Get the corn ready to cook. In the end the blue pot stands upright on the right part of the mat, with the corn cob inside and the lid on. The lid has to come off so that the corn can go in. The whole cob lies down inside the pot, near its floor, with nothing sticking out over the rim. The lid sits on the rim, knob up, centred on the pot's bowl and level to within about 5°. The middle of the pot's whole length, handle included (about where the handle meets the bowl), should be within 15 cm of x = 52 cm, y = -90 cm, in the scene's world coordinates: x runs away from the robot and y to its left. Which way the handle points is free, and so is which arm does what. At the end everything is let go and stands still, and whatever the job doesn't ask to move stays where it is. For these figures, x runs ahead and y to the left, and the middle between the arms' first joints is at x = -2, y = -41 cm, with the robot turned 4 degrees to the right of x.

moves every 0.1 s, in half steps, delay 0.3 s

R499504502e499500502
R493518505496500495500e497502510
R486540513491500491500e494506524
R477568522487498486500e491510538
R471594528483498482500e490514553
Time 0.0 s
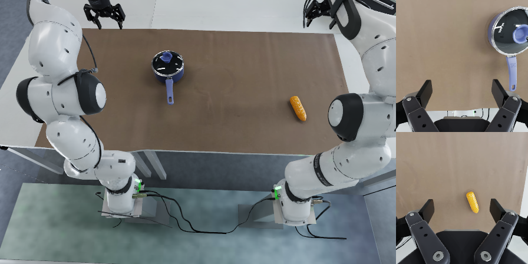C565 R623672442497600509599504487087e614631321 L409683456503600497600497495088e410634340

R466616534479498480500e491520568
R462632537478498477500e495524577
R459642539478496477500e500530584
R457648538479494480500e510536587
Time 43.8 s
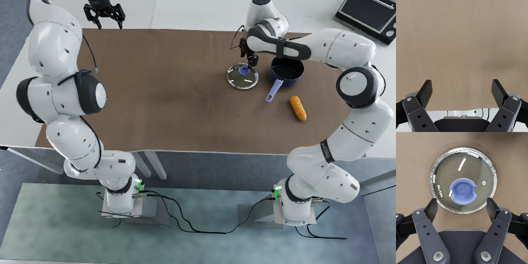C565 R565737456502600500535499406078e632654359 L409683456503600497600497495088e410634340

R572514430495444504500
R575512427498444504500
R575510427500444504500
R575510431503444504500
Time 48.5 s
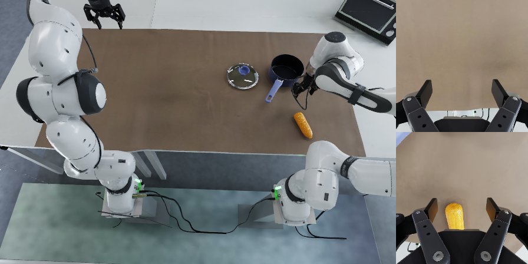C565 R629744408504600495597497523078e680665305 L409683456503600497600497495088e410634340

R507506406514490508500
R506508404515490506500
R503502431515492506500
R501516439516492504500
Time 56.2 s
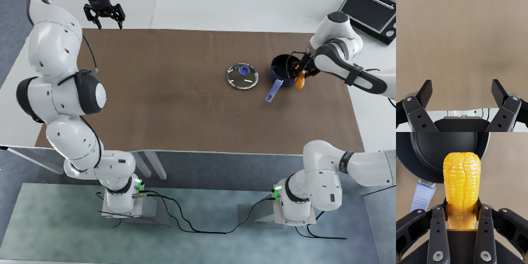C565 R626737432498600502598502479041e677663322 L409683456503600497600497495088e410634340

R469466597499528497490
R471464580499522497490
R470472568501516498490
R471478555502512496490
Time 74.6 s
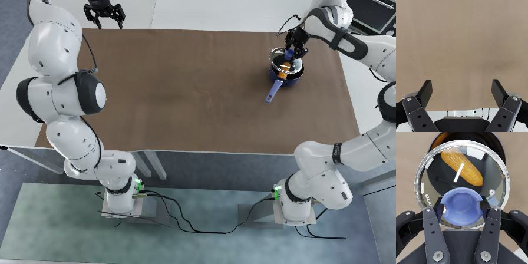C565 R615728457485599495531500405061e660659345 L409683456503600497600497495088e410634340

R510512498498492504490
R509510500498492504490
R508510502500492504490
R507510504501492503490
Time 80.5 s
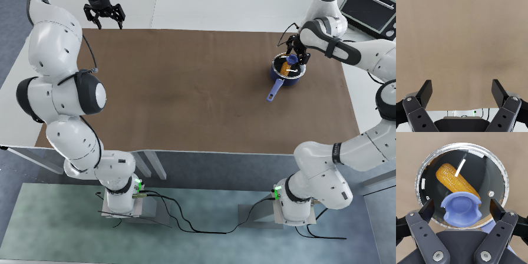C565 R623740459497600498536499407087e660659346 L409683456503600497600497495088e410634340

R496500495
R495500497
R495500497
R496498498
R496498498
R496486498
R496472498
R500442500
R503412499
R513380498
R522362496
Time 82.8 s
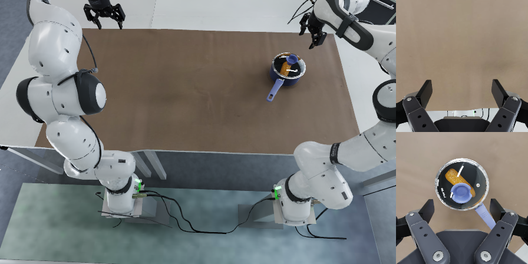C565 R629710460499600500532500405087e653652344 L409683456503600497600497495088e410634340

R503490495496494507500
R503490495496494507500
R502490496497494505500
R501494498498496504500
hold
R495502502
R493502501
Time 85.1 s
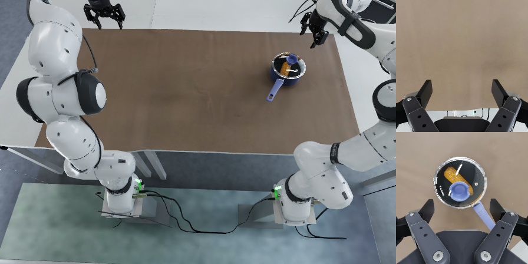C565 R629709459497600498535499406087e653653344 L409683456503600497600497495088e410634340

hold
hold
hold
hold
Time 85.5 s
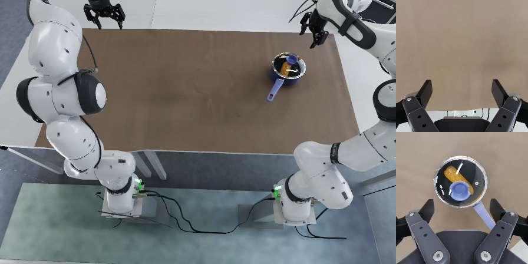C565 R629709459496600498535499406087e654653344 L409683456503600497600497495088e410634340

hold
hold
hold
hold
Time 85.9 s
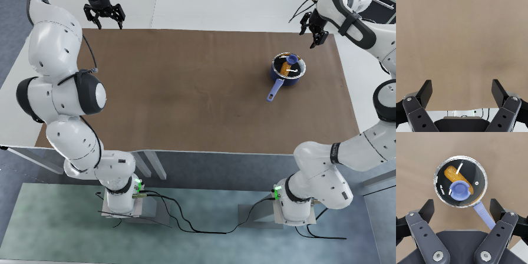C565 R629709459496600498535499406087e654653344 L409683456503600497600497495088e410634340

done
